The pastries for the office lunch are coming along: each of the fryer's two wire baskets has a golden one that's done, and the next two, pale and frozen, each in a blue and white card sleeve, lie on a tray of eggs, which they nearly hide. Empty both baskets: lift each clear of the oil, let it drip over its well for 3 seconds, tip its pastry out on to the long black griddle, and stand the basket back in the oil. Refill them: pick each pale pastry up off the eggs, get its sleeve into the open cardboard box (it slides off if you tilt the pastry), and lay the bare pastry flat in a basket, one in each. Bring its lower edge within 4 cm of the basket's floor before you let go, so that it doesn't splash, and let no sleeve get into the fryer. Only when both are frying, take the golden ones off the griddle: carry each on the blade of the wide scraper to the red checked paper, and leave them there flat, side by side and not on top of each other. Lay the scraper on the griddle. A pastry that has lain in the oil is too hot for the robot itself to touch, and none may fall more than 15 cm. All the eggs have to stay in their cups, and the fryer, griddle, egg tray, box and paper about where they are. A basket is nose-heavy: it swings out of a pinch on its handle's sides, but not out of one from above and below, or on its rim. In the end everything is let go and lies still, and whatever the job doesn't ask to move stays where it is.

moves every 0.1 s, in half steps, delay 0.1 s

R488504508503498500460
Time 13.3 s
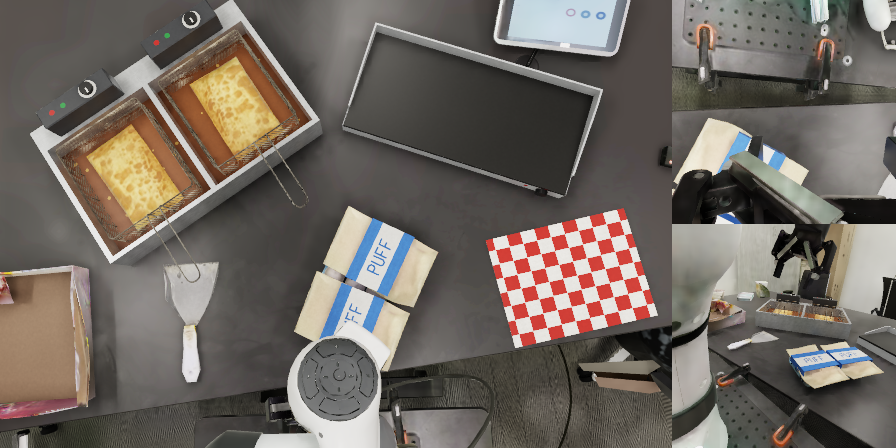C582 R489691206488595472402485488088e507592111

R476508517504498501460
R452516530509494502460
R430522544513494503460
R421524549513494503469
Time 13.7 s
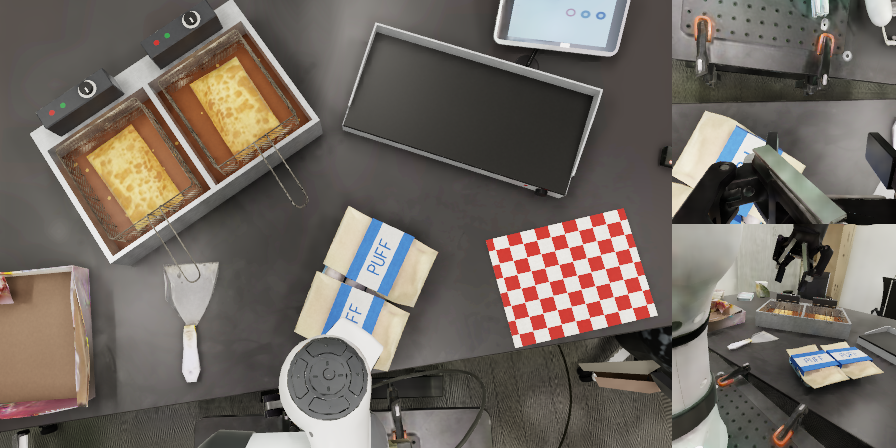C582 R486692208489596474402485485063e507592112

R416526552514494501478
R413526556514494501487
R411526559515494504500
R431518547510498503500
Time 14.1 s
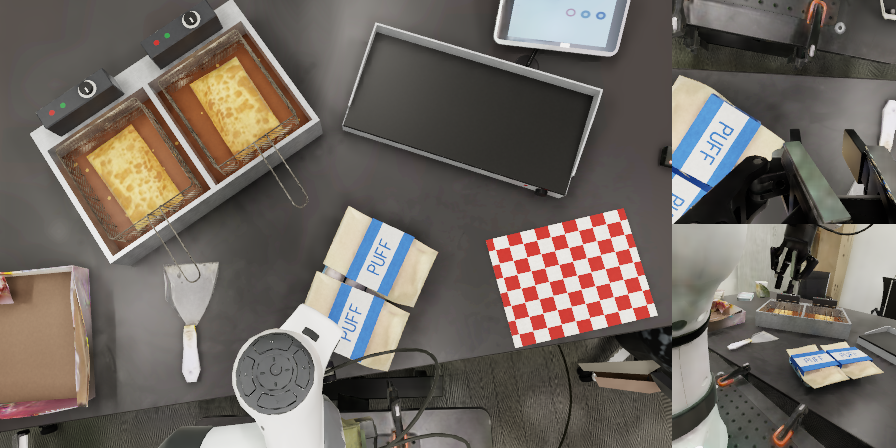C582 R475697215490598481403486479036e506590117

R429516548510498503500
R426516553512498505500
R415516560515496504500
R428512547510498503500
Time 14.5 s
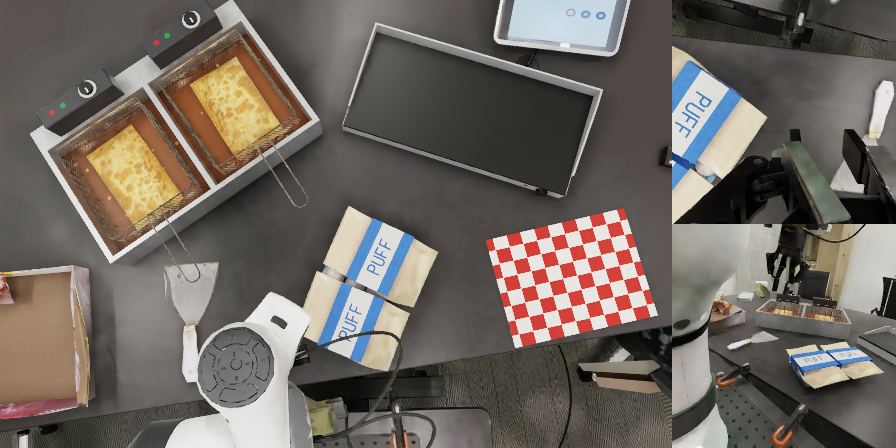C582 R466700221490599487404487475036e505589123

R425514550509496505500
R422516555509496505500
R412520560512496505500
R427516549509498505500
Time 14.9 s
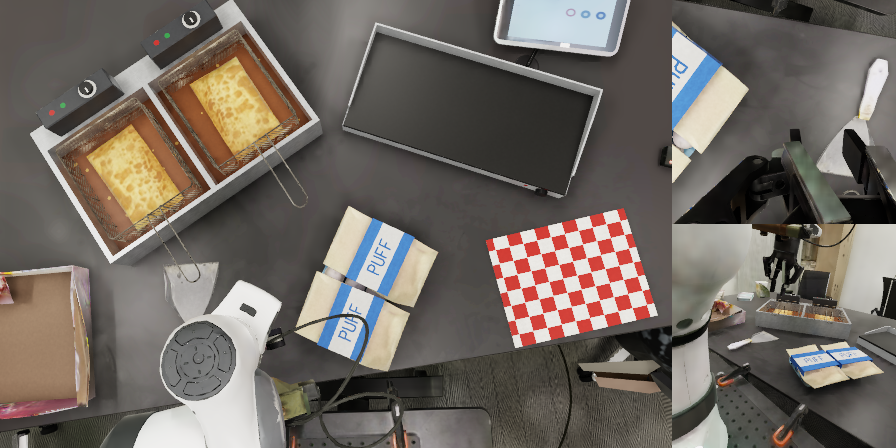C582 R457703227490599493405488470036e503588130

R424518549510498503500
R423518553512496505500
R415520560515496504500
R431516550510496503500
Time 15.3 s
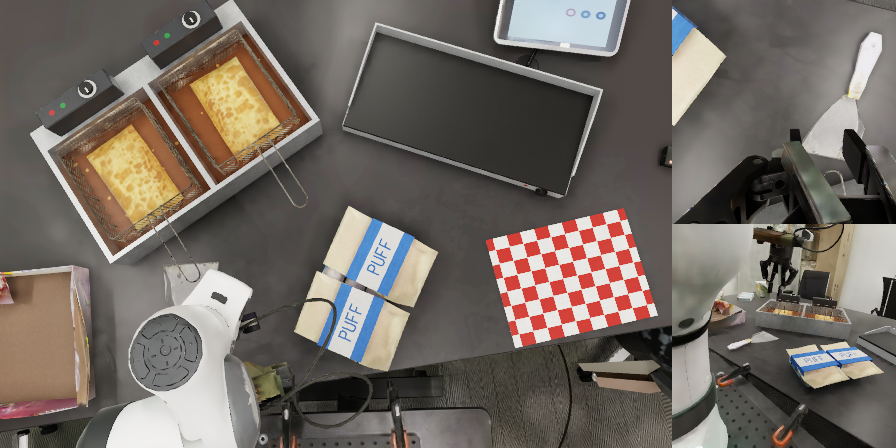C582 R447706233488599498407488466036e500588137

R430518551512496502500
R428518557513496500500
R418520562514494501500
R431516550512496502500
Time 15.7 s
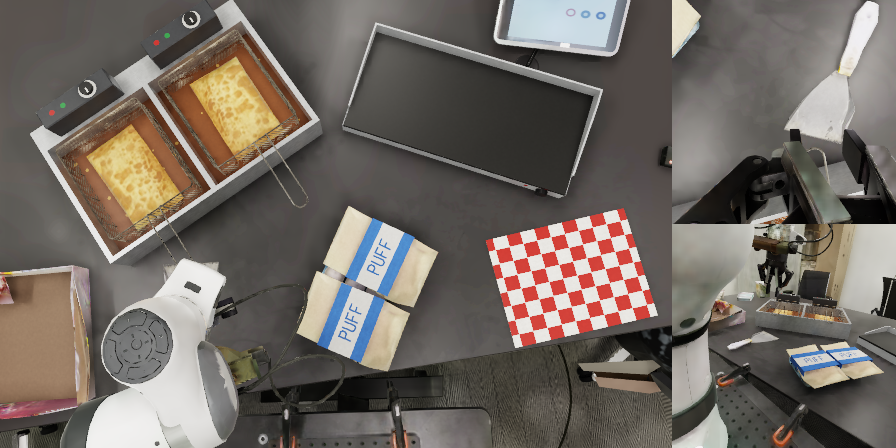C582 R437709239487599504408489463036e497588145

R428520553512496502500
R425520557513494500500
R417522564514494501500
R430518551512496502500
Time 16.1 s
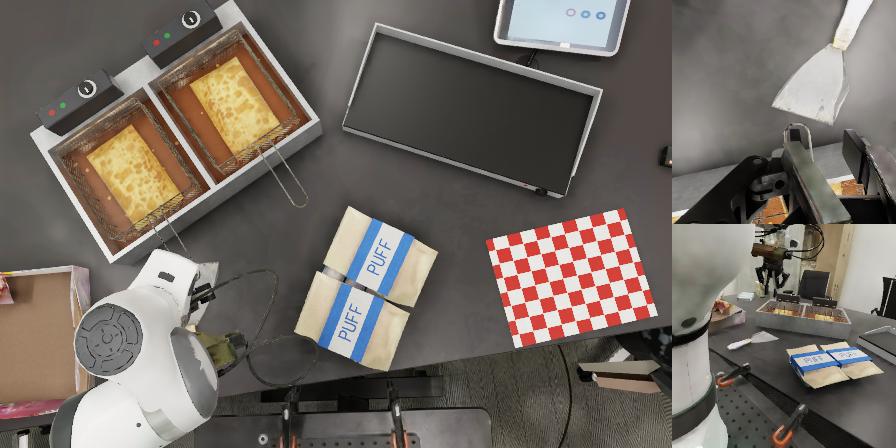C582 R428712245486599510409492459036e494590153

R426520553510496503500
R423520556513496503500
R415520562516494503500
R428518550512496502500
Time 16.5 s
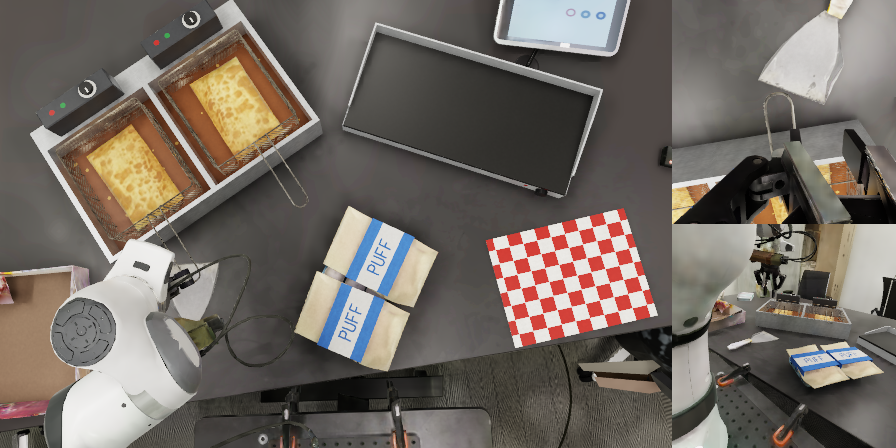C582 R418715252485598515411494455036e490593161

R426520553510496503500
R423520559513494503500
R416522565516494503500
R432518555513496503500
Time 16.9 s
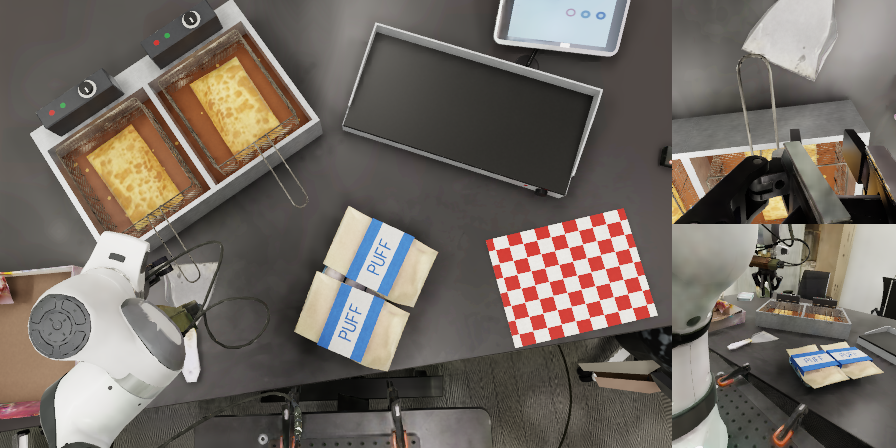C582 R408717257484597520413496451036e486596169

R429520555513496503500
R425520560513496503500
R417522567516494503500
R432518555513496503500
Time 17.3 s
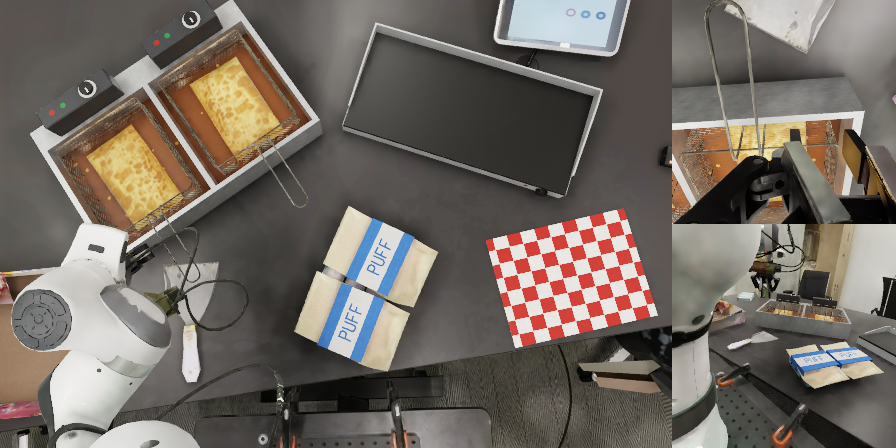C582 R399721263482595525415498448036e481601176

R429522558513496503500
R425522563514496501500
R419522568516494503500
R418528572516496503500
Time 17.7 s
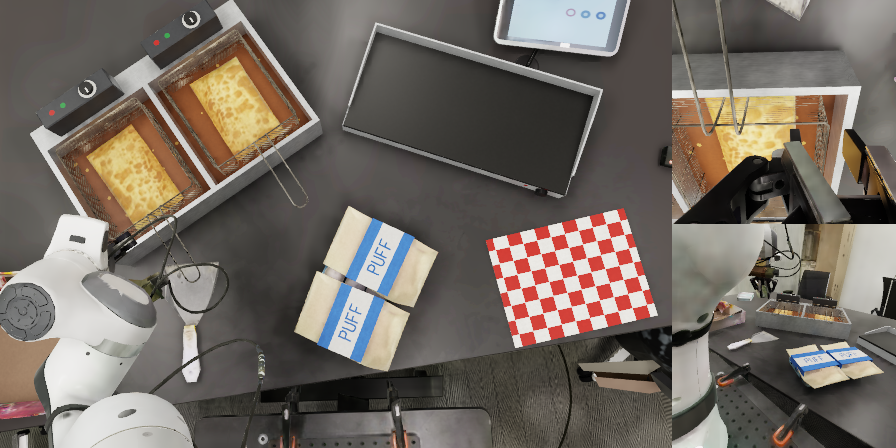C582 R390724269481593530417500445036e476607181

R425530570513496503500
R434530568512498502500
R450520555509500502500
R461516551506500502500
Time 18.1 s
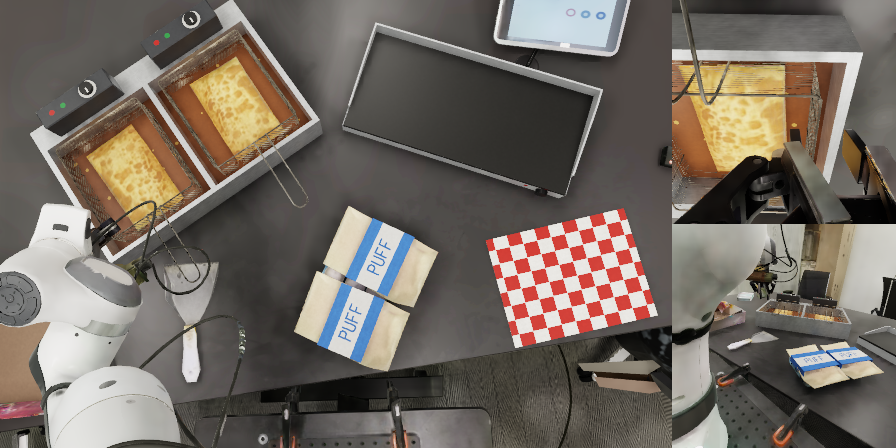C582 R381728276479592534418502443036e470614186

R469512544
R473512542
R477510538
R481510533
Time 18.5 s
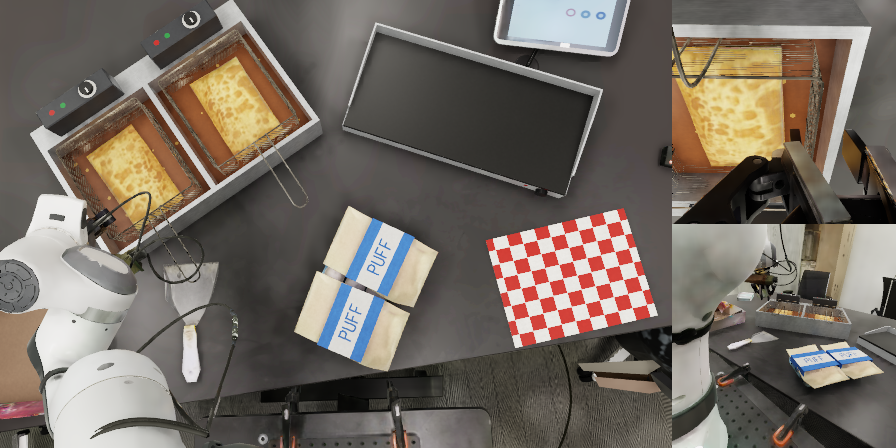C582 R377731281478591535418502443036e467619189

R484508529
R486508527
R487506525
R487506525
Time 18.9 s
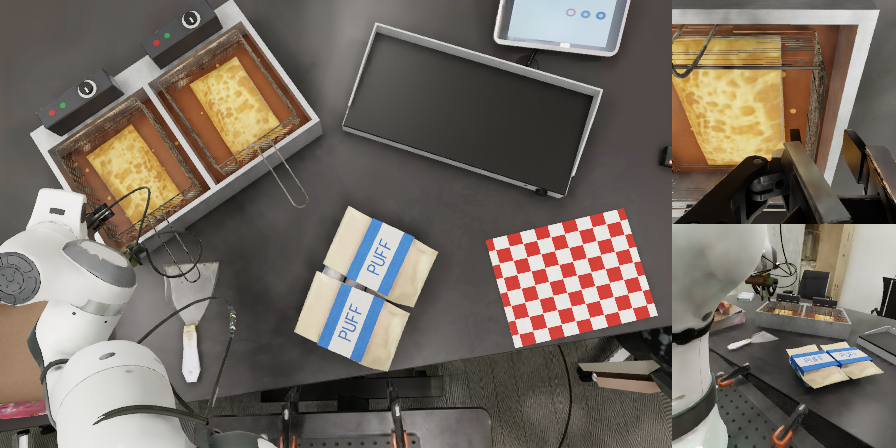C582 R375733283477591535418501443036e466622191

R491504521
R492502516
R494500513
R497498510
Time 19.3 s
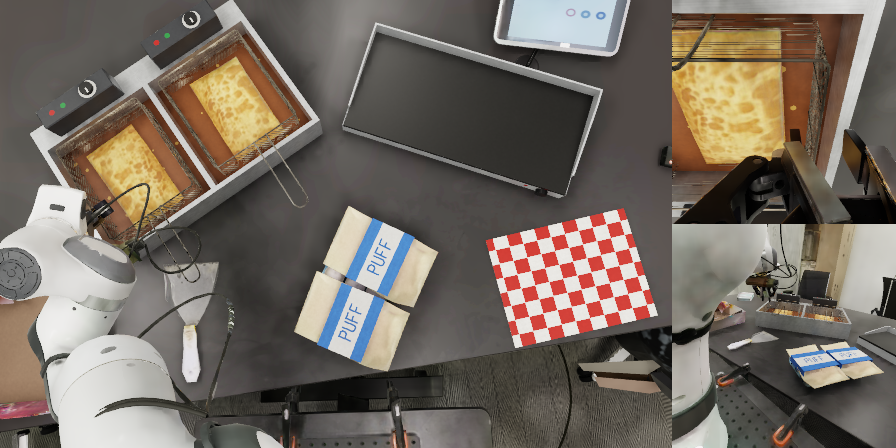C582 R374734285477591535418501443036e465624192

R498496509
R498496509
R498496509
R499498507
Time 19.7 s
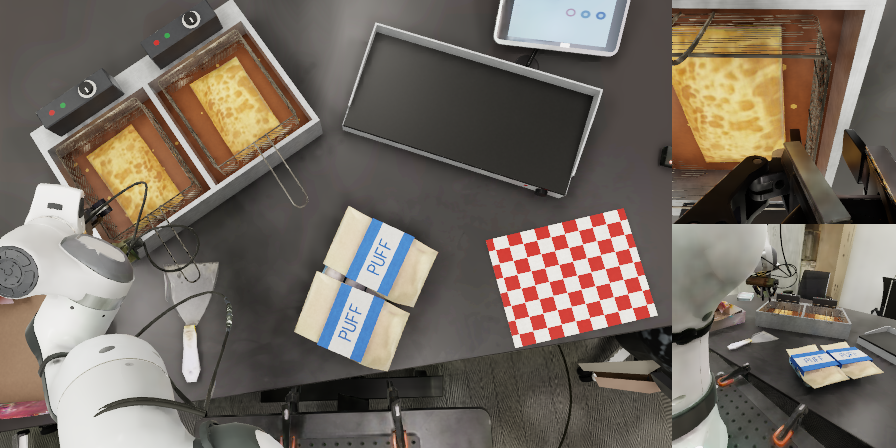C582 R373733286478591535418502443036e464624192

R502500504
hold
hold
hold
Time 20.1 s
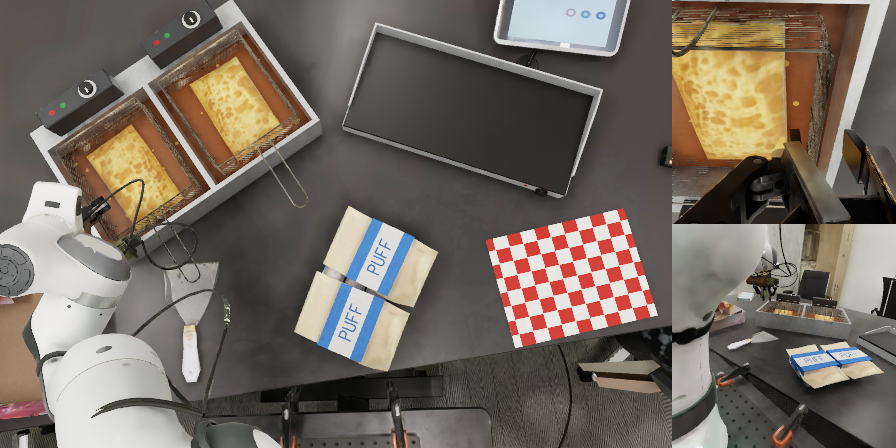C582 R373733286478591536418503443036e464624192

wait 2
R496510502
R493522505
R490534510
R486542514
R485540516
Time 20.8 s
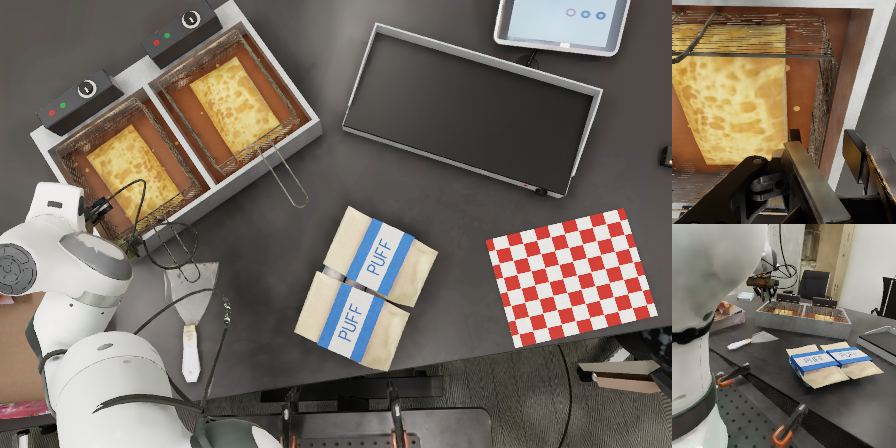C582 R373736287479591535418503443036e463626193

R486534517
R486526517
R489514514
R491506511
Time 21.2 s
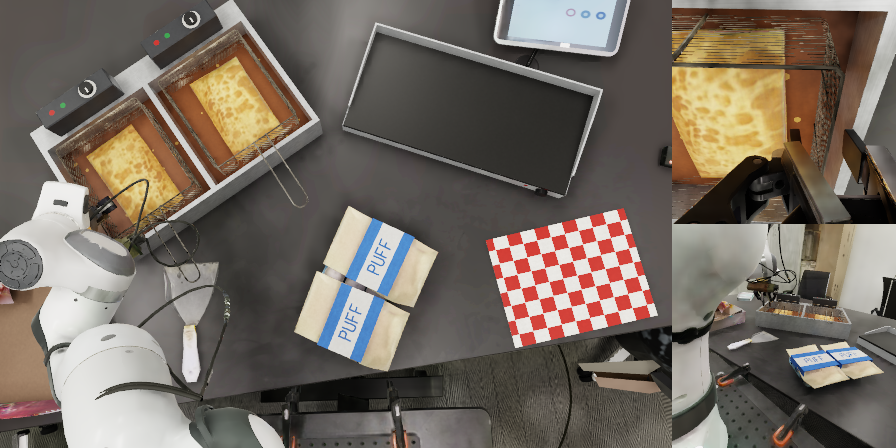C582 R372741288480592535418503443036e461630195

R491500508503498503474
R493498505503498503474
R493498505503498503476
R496498505503500503486
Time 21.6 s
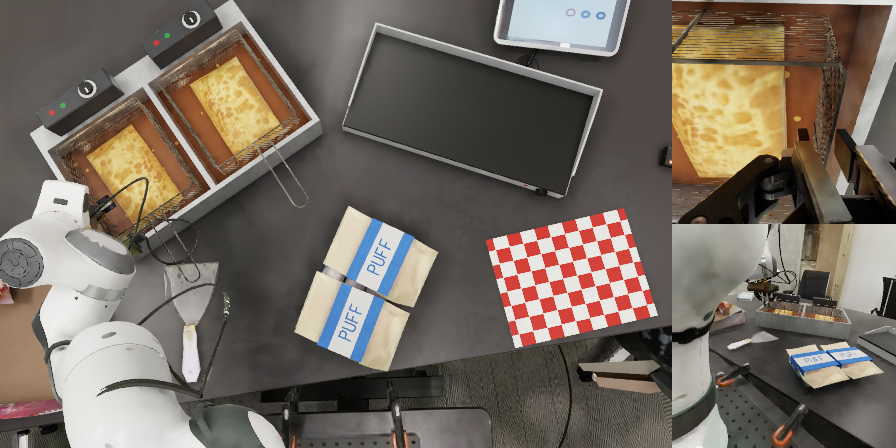C582 R372742289479591535418504443020e461631195

R496498505503500503495
R497500503
hold
hold
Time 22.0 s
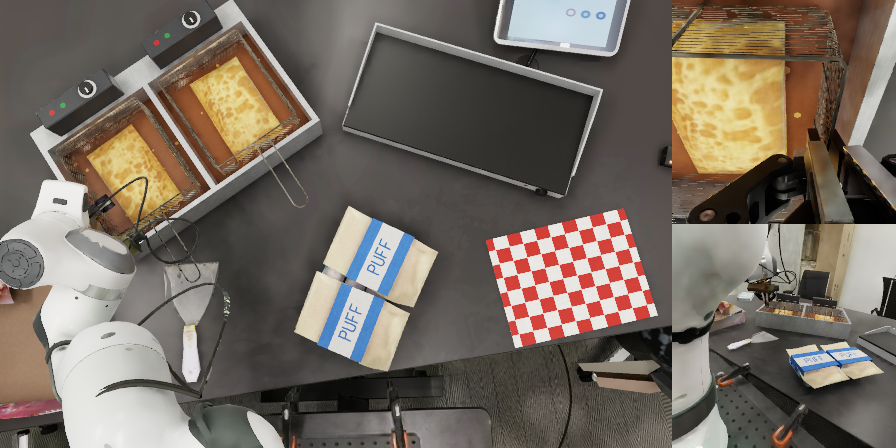C582 R371742289479591536419504442011e461631195

hold
hold
hold
hold
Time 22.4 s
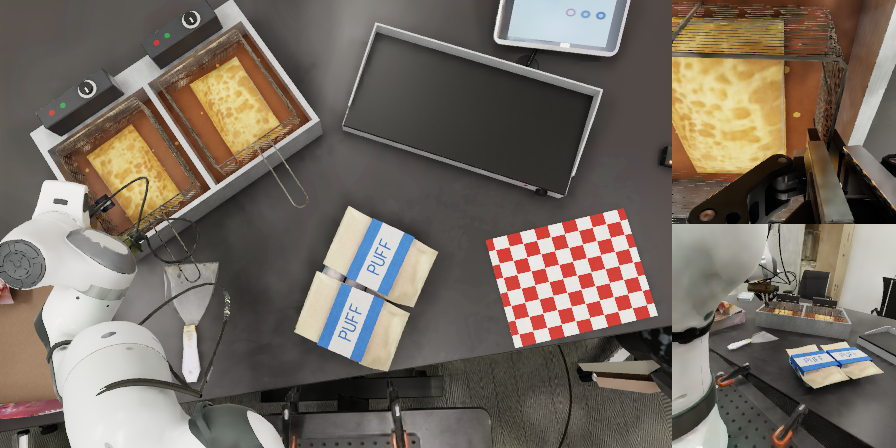C582 R371742289478591536419504442011e461632195

R501502498
R501506498
R501512498
R501516498
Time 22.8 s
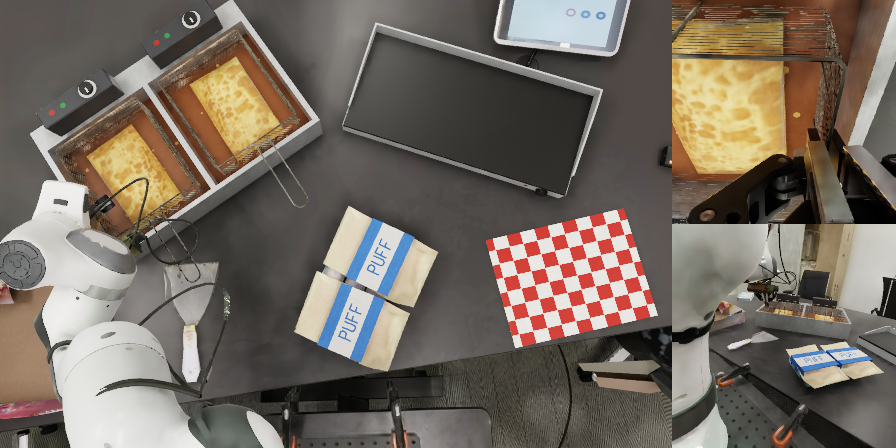C582 R371742289479591536418504443011e461632195

R500518500
R500518500
R500514500
R499510502
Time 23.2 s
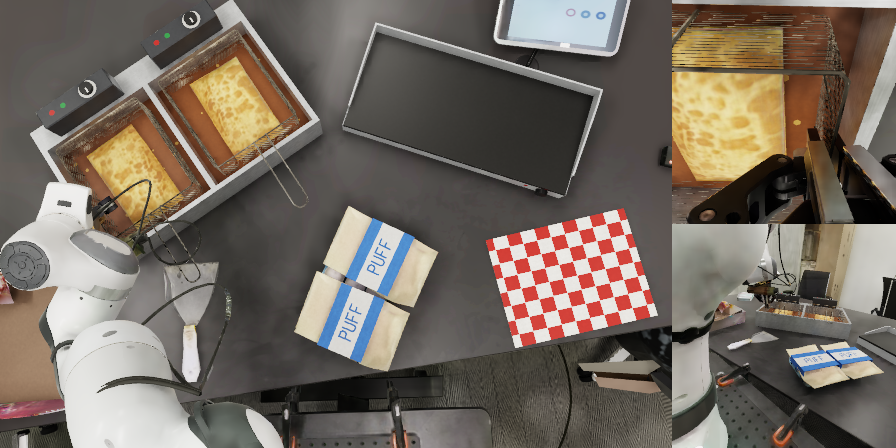C582 R371744289479591536418504443011e460633196

R499504502
R497502503500500500490
R497500503500500500490
R497500503500500500492
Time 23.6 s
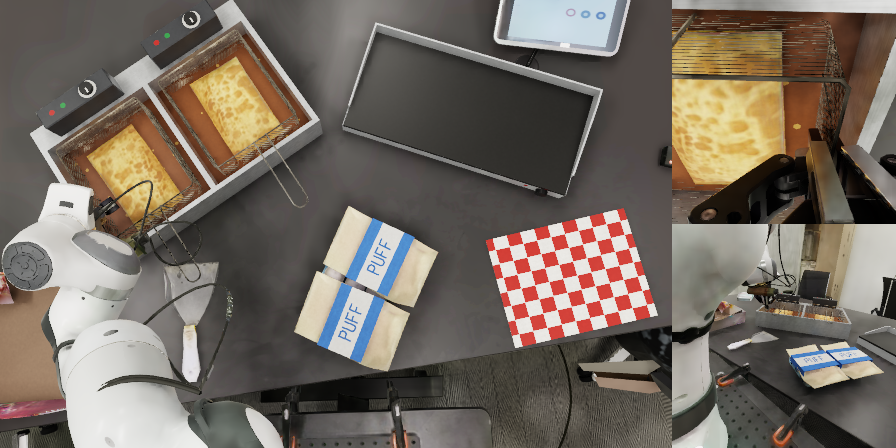C582 R371745289479591536418504443007e460633196

hold
hold
hold
hold
hold
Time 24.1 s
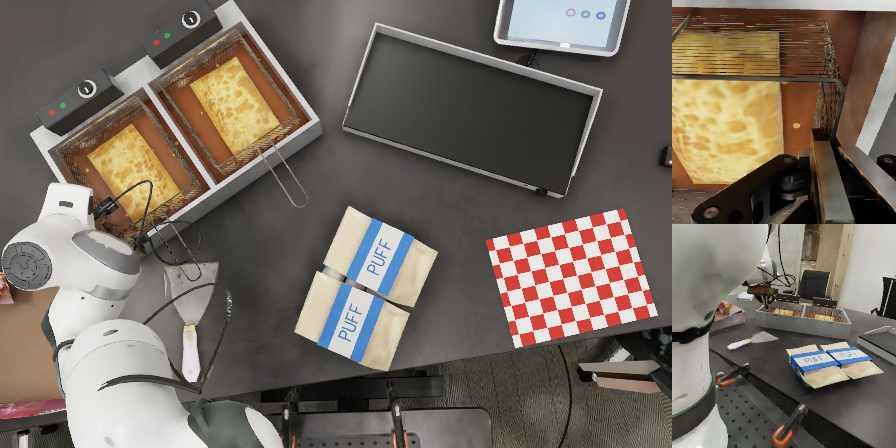C582 R371745289478591536418503443005e460633196

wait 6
R501494498
R503486500
R502464501
R502440501
R502406501
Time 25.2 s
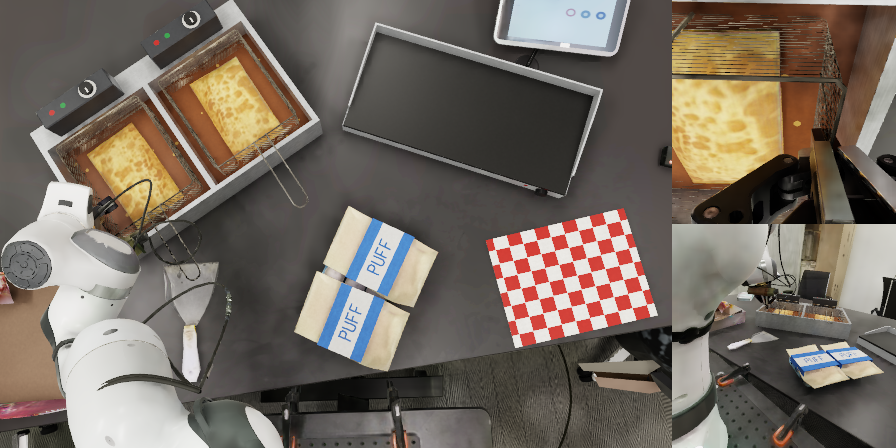C582 R371745290479591537418504443005e460633196

R501376498
R505356494
R509346492
R513352487
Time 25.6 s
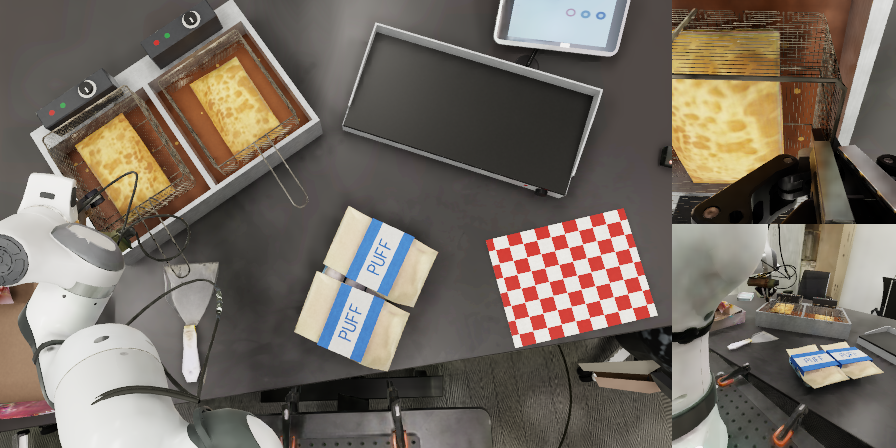C582 R370733291479590537417504444005e462629194

R513364485
R514392483
R512418482
R511446483
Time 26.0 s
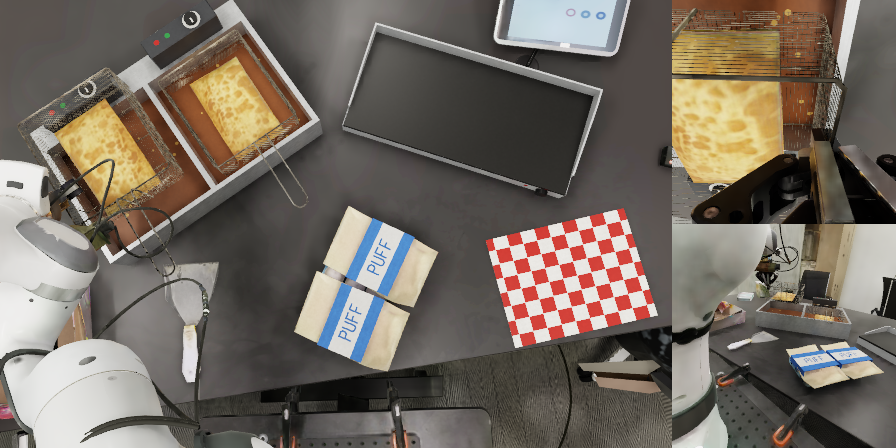C582 R370716292479590538417504444005e464622191

R511466483
R511476486
R511478486
R510478485
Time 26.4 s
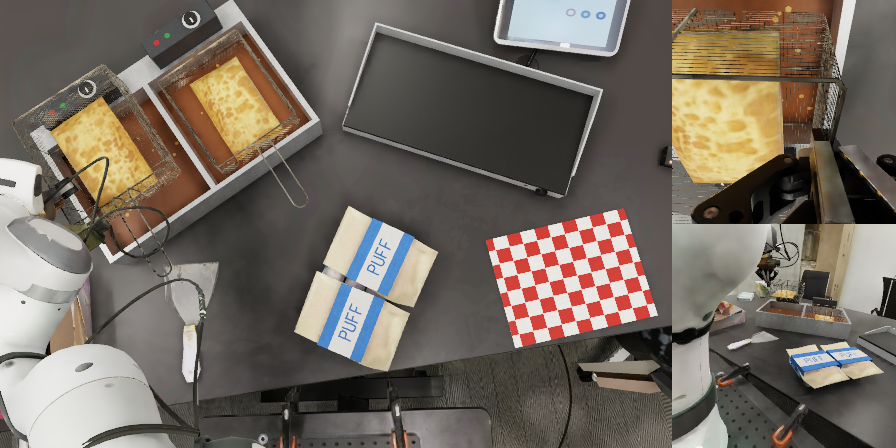C582 R370713291479590538417504444005e465621190

R510478485
R510478485
R510480488
R509488489
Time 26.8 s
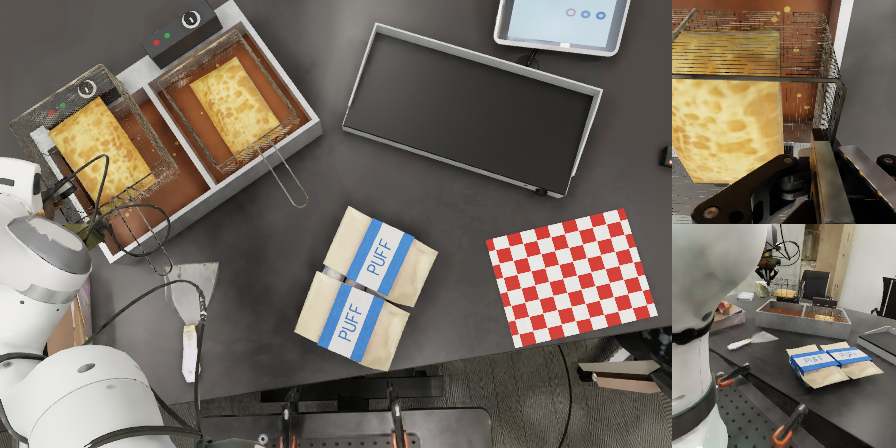C582 R370712291478591536418503443005e466620190

R506496492
R504502495
R500506500
R497504503
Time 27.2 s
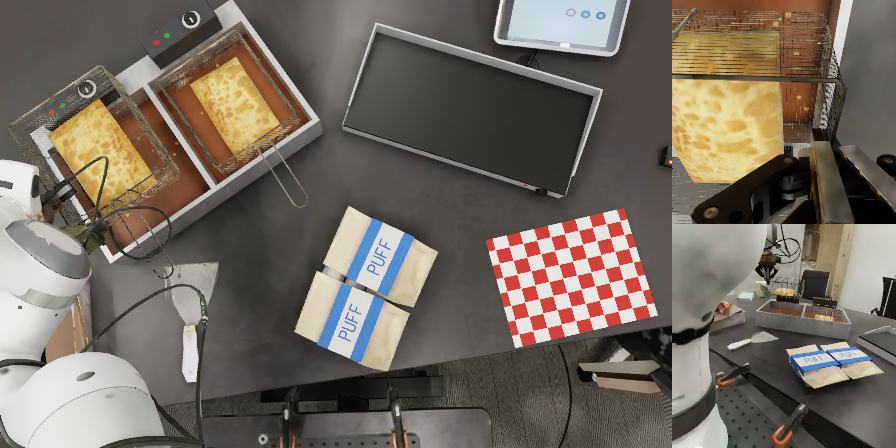C582 R371710289479591536418504442005e467617188

R496502505
R495500506
R495500506
R495500506
R495500506
R495500506
R495500506
R495500506
R495500506
R495500506
R495500506
R496502505
R496502505
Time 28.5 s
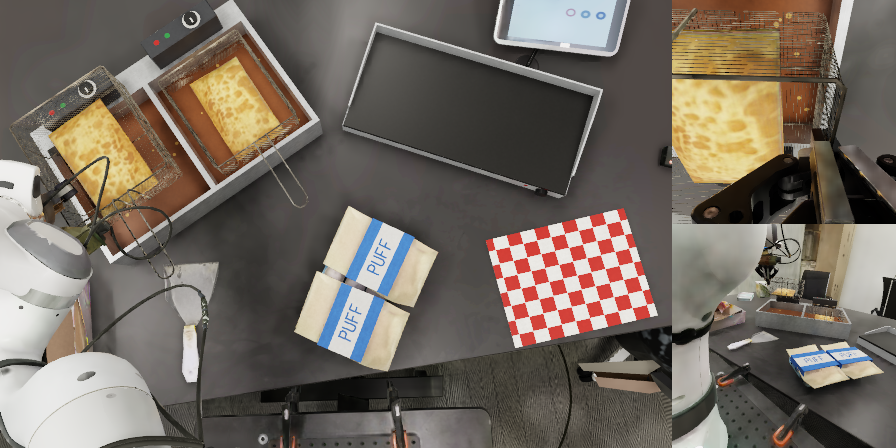C582 R372710289479591536418504442005e467617188

R497504503
R497504503
hold
hold
